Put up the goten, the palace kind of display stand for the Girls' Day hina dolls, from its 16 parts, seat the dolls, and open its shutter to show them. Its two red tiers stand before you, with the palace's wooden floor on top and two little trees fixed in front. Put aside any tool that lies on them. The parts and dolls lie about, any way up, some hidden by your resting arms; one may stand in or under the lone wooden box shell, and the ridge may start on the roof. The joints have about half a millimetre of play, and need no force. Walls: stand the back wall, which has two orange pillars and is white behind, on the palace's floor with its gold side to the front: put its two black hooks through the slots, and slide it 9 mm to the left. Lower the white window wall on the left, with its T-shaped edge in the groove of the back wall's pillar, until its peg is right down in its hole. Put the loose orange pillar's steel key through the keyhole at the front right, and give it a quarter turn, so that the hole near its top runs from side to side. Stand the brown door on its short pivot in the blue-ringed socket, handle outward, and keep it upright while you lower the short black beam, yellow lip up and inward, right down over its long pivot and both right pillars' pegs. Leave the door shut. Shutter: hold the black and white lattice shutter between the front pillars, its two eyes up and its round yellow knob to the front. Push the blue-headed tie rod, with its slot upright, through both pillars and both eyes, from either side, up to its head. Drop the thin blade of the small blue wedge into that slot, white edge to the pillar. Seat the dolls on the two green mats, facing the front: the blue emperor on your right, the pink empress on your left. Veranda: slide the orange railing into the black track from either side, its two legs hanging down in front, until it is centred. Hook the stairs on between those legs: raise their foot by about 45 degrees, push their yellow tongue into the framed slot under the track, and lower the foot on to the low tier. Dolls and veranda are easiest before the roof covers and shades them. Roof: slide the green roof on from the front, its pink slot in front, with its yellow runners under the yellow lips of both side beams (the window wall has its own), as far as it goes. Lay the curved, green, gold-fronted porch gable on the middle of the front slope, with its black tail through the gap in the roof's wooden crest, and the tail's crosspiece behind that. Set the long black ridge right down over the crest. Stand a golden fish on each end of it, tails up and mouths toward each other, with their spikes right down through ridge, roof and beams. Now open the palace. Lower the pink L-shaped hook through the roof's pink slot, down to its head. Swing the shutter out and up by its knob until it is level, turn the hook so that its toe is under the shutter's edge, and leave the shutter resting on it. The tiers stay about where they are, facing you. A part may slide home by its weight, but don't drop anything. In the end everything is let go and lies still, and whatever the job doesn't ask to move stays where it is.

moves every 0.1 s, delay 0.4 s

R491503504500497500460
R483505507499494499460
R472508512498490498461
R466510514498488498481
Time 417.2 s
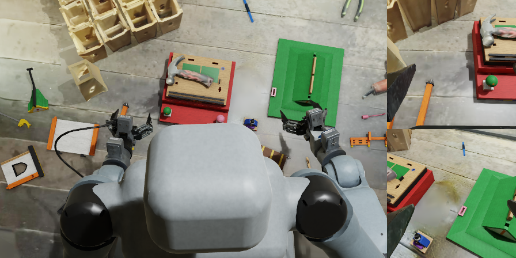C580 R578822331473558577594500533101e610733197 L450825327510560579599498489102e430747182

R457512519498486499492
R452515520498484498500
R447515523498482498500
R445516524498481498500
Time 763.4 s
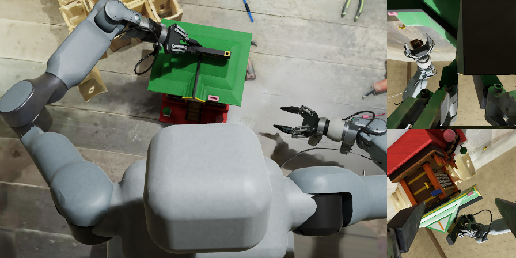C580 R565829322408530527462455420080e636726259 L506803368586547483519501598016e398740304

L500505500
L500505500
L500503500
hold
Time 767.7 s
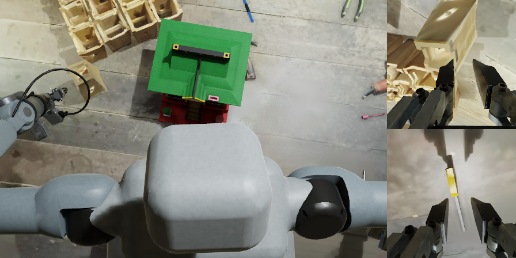C580 R651866249507598518404501529027e642701250 L381836342508589545414529458021e362702249

L442531483490475504500e506533503
L443531484490475504500e508538504
L449530483491477503500
L452528484492479504500
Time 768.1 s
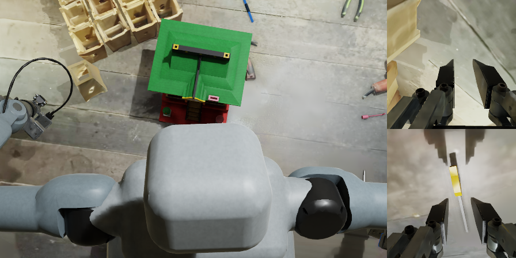C580 R651866250507598518404501529027e641702248 L359850335491595531433517428021e364711252

L464527492495486503500
L475528497497491502500
L482522498498494501500
L485516497498496501500
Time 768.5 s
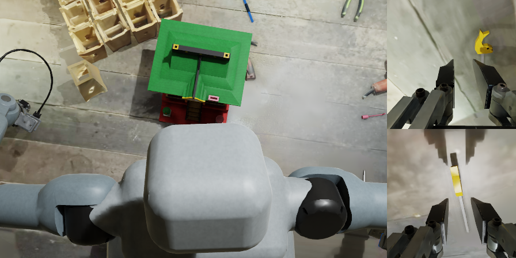C580 R651866249507598518404502529027e641702248 L343861328481597515455505411021e367723255

L489507498
L495502499
L498500500
hold
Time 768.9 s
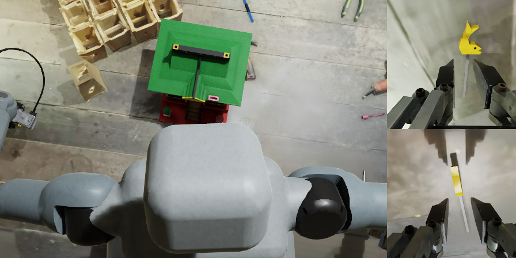C580 R652866249507598518404502529027e641702248 L336870328478597510463501407021e371732259

hold
hold
R500503501500498501500
R500506501501496501500
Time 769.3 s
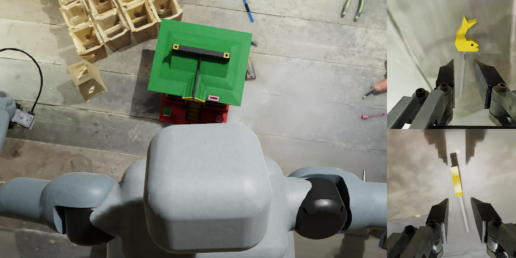C580 R652866249507598518404502529027e641702248 L335871328478597509464501407021e372734260

R501507502502495500500
R501506503503495500500
R501506503503495501500
R500507501502495501500
R501507502502495500500
R501506502502495500500
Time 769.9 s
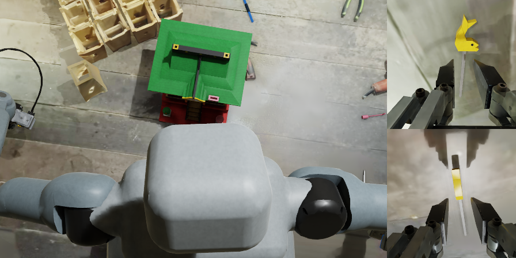C580 R652869250505598521402500522027e641705246 L335871328478597509464501407021e372734260

R501506502
R500507503
R499507503
R499507504
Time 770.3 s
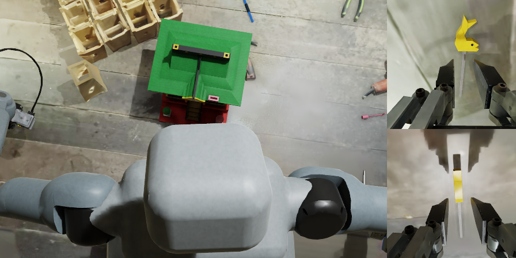C580 R652871250503597523401499515027e640708244 L335871328478597509464501407021e372734260

R500507504
R499507505
R500507504
R500507505
